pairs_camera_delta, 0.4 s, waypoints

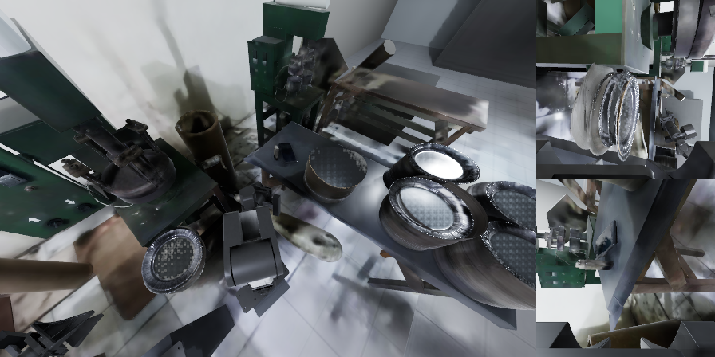R -49 36 727, 35 -49 80, 4 86 51, 34. L -553 440 475, 37 -54 76, 18 -76 -63, 51. Camera 674, 0 -57 -82

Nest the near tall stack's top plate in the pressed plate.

R: position x=+145 y=-28 z=-104 rotation rx=+7.0 ry=+10.3 rz=+16.5 grip=-4 | L: position x=+0 y=+0 z=+0 rotation rx=+0.0 ry=-0.1 rz=+0.1 grip=-1
